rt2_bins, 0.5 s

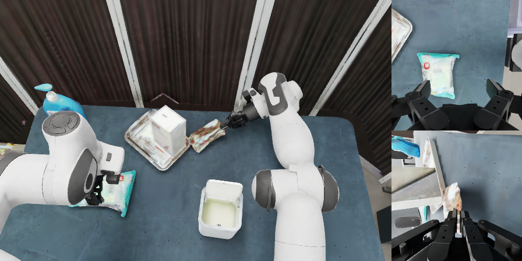R 692 -104 56, -29 82 -50, 16 -47 -87, 4. L 325 258 312, -3 0 -100, -100 -1 3, 85. Camera 57 -13 1129, 49 2 -87, 6 -100 1

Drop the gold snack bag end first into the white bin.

0 110 109 192 128 129 115 254 128 128 128 128 128 128 0
